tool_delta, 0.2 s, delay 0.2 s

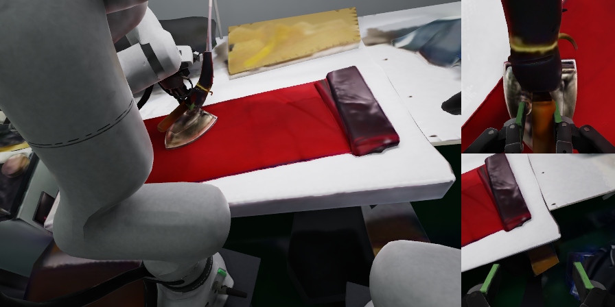R 385 314 355, 14 88 46, 97 -2 -26, 91. L -238 622 688, 9 99 13, 80 1 -60, 36. Camera 716, -11 80 59, 99 14 0

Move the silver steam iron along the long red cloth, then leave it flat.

L497503502499499500516
